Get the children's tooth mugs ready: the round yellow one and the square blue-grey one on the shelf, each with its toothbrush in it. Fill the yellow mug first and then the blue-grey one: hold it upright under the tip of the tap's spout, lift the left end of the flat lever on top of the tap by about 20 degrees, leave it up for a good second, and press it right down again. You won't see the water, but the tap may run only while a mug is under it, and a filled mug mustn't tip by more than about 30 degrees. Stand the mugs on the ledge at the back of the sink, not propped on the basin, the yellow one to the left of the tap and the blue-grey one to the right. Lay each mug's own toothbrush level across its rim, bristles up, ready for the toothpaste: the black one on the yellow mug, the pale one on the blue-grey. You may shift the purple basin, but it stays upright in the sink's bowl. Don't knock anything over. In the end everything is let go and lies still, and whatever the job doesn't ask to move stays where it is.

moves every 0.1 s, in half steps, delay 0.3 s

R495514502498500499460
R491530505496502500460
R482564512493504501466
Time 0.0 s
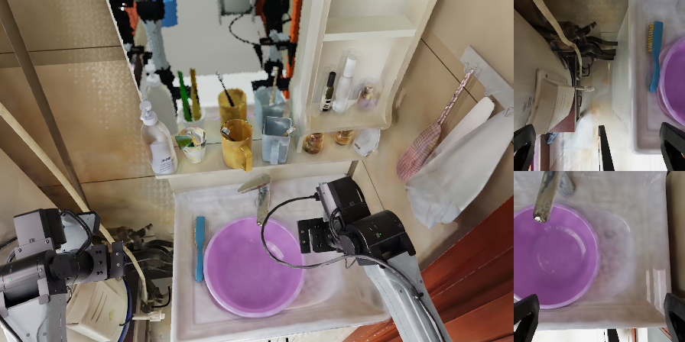C552 R543663335495588548599499512098 L420663318494588548599499515098

R471590516491506500484
R464616512487510501493
R463626514485512500500
R463634519483514499500
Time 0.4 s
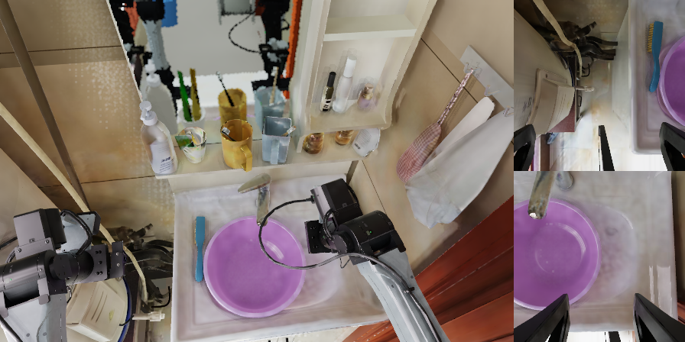C552 R541670336496589545599499512048 L420663318494588548599499515098

R463638519482514496500
R466636518484514497500
R469634517484514497500
R477616516487512499500
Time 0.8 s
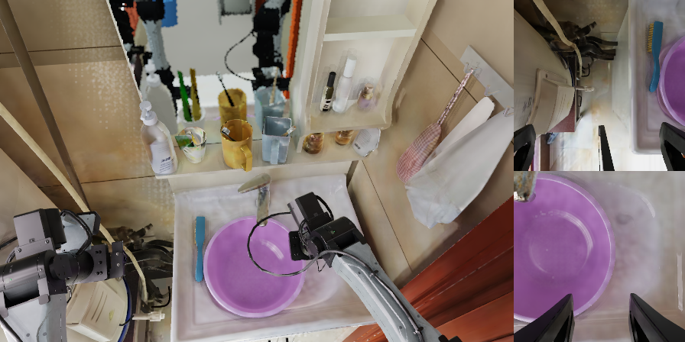C552 R534692339497593536600500509044 L420663318494588548599499515098

R483602514490510498500
R486590516492508499500
R486588516493506501500
R489590515493504501500
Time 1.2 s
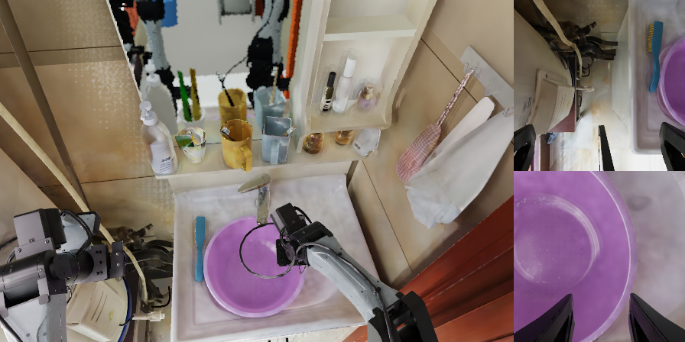C552 R529713342500596529600499504044 L420663318494588548599499515098

R493590515493504501500
R502580514494502499500
R510570513494502499500
R525544513
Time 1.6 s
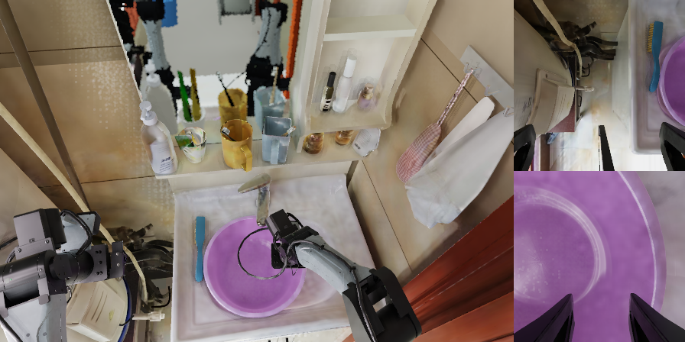C552 R527730345500597526600499501044 L420663318494588548599499515098

R534526513
R539512511
R539506511
R543504511
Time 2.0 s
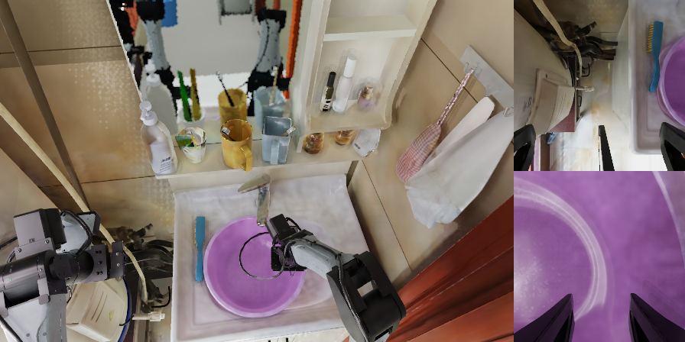C552 R528740347501597523600499500044 L420663318494588548599499515098

R547498512
R549496513
R548492515
R548490515
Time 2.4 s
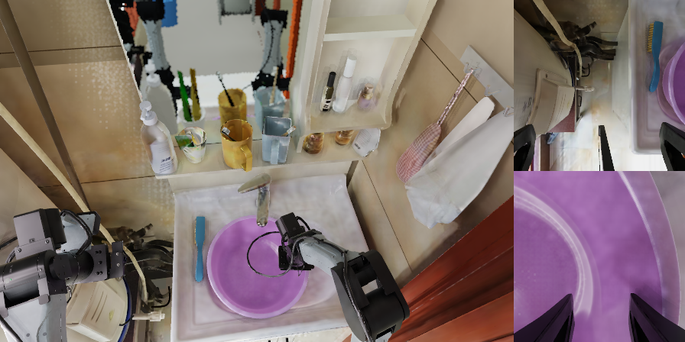C552 R533742348500598521600500499044 L420663318494588548599499515098

R548486515505498498500
R542484514505498498500
R537482516507498499500
R525484513507496499500
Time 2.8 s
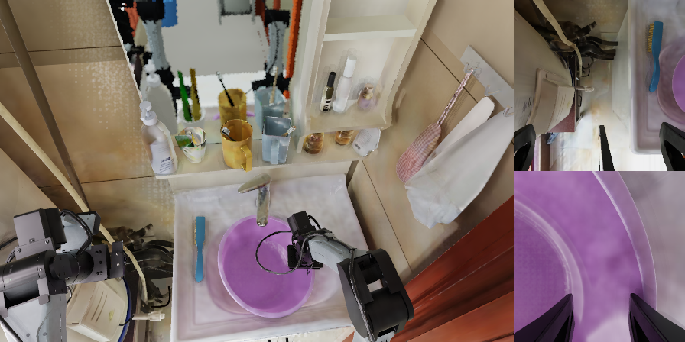C552 R540743349500598519600500499044 L420663318494588548599499515098

R513484510507496499500
R504482511507496499500
R502482510506498501500
R504482511508500501500
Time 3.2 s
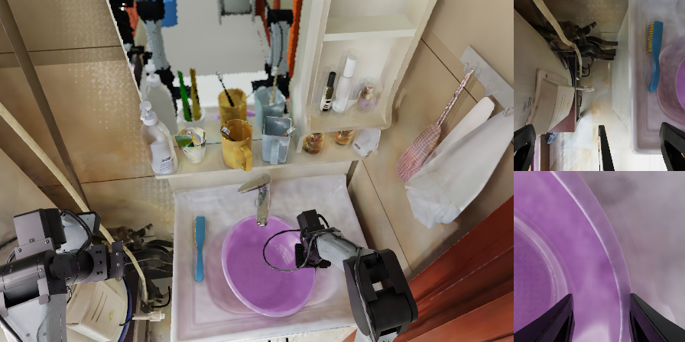C552 R545743349501598519600499499044 L420663318494588548599499515098

R502482510508500501500
R502486510506500501500
R501492507
R503496503
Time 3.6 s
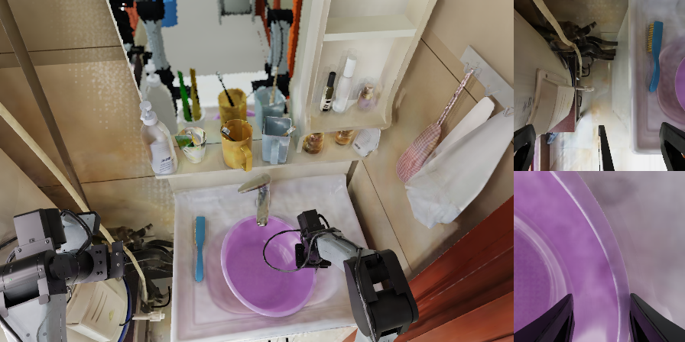C552 R545742350501598520600499500044 L420663318494588548599499515098

R505498504
R505498504
R505498504
R505498504
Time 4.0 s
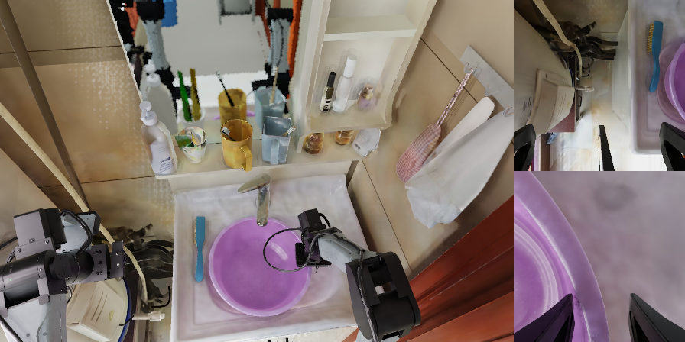C552 R545741350500598521600500500044 L420663318494588548599499515098

R503498503
R504498502
R504498502
R503498503
hold
R497498501500498509495
R493498501498494519495
R488498497496492529490
R479500493495488535490
R474500490494486537490
R471502487494486537490
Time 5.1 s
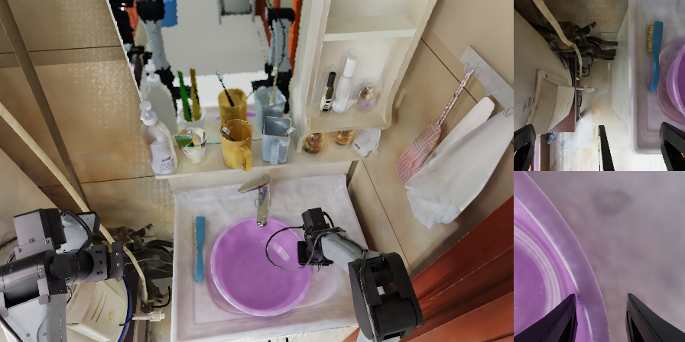C552 R546740351496597522600504500038 L420663318494588548599499515098

R472502485494488528490
R475504487496490520490
R478504486496492514490
R484506486496494509492
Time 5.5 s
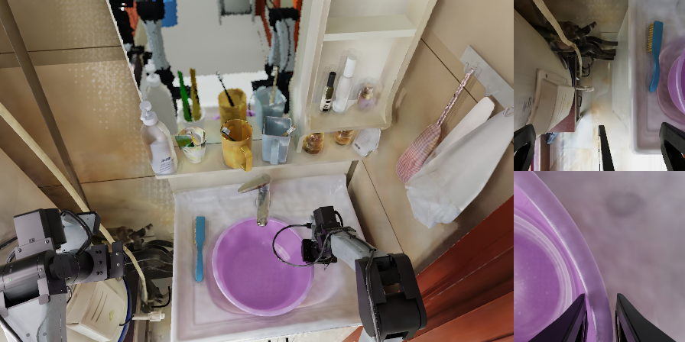C552 R546740352482596521598517503024 L420663318494588548599499515098

R490496487496496505492
R499488488496498500495
R512482492495500496505
R524478500497500492500
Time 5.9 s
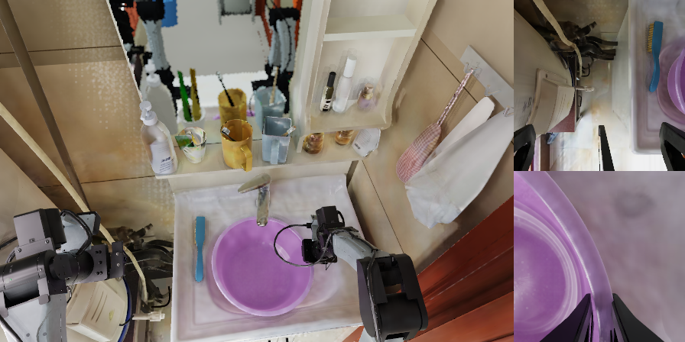C552 R544739352477595521597523506016 L420663318494588548599499515098

R539480506500500491500
R551484514504500491500
R554488517503496493500
R548492515502494495500
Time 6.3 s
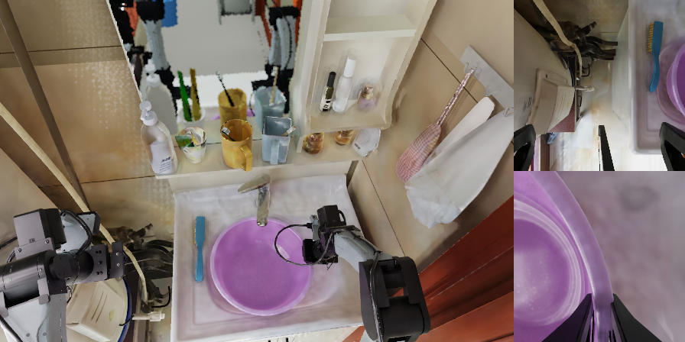C552 R545737350475595519597524505014 L420663318494588548599499515098

R538498513502494496500
R526506510499496497505
R512506508
R504506506
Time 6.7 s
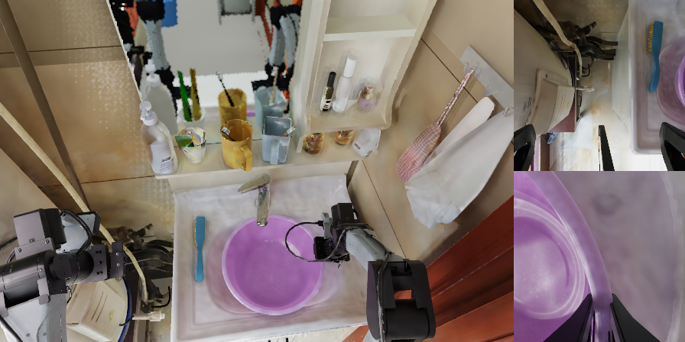C552 R554735351478595520597522505013 L420663318494588548599499515098

R502506505
R500506504
R500508504
R500508504
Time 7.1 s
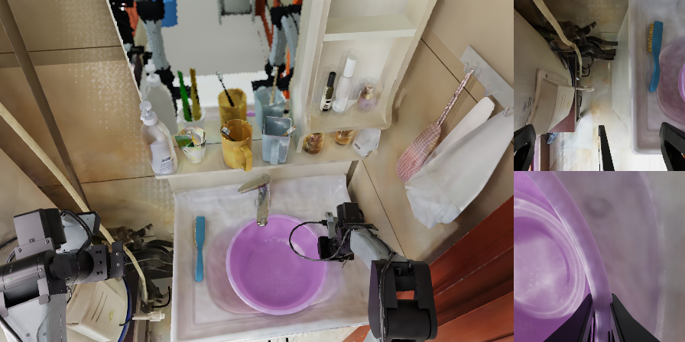C552 R556735352478595521598521506013 L420663318494588548599499515098

R499510502
R501508498
R502508496
R502508496
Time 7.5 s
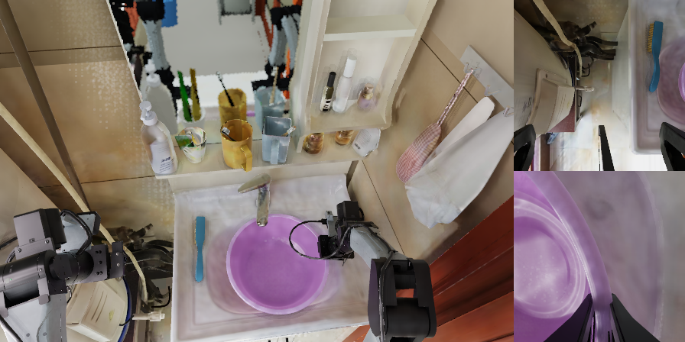C552 R556735353478595520597521507013 L420663318494588548599499515098

R502508496
R502506496
R502506496
R502506496499500497531
R502506496499500497531
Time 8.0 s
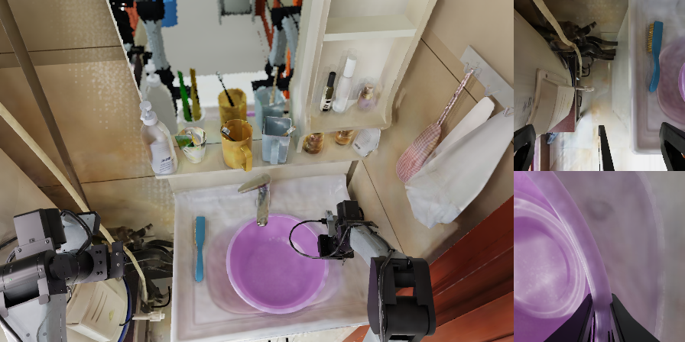C552 R556735353477595520597522507013 L420663318494588548599499515098

R496496498502498501516
R489490500505498504500
R489490500504498506500
R492490499504498506500
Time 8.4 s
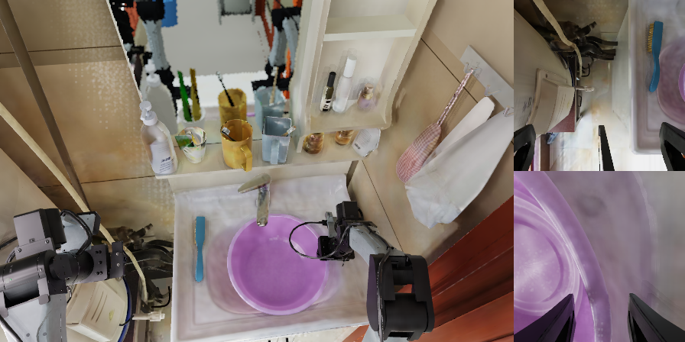C552 R557737353481596518598519505043 L420663318494588548599499515098

R494490499
R493490501
R496474500
R499462497
